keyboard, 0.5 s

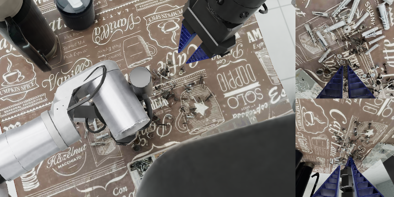R 80 745 239, -32 92 -23, 58 0 -82, 27. L -41 882 118, 0 100 0, 8 0 100, 11. Camera 896, 0 98 19, 100 0 0

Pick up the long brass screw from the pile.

R> x1 L> d1 x10
